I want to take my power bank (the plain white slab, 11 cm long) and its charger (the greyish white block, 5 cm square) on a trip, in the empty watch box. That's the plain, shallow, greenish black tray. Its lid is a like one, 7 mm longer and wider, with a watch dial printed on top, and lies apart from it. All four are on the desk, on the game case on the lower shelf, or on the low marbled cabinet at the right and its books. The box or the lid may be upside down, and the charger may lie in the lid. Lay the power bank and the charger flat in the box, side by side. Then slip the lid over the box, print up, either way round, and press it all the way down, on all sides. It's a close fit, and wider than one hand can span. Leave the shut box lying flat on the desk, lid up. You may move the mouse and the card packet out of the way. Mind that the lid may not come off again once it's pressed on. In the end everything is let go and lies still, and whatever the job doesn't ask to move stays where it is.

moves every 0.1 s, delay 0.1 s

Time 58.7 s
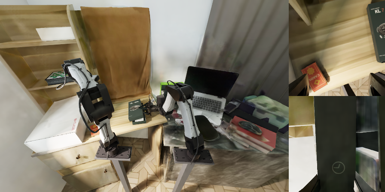C535 R483643413403520516519598496031 L418592391510590543599490498069

hold
hold
hold
R504499500
R509500499
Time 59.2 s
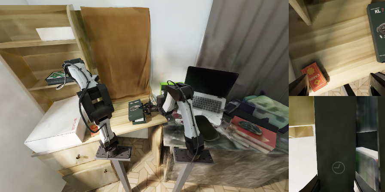C535 R483643413403520516519598495031 L418592391510590543599490498069

R513500497
R514500496
R512498493
R512498491
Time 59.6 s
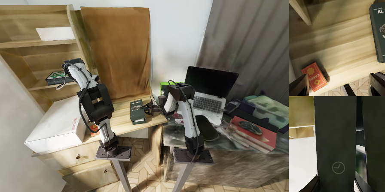C535 R487644413403519516518598492031 L418592391510590543599490498069

R511498488503500499490
R509498486503499498490
R506498488503499498490
R504498489503499500490
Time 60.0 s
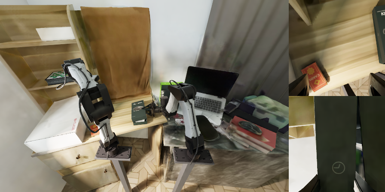C535 R490644411403519517518598492031 L418592391510590543599490498069

R504499490502499502490
R504501491501498503490
R504503495498499504490
R505506497495499505490
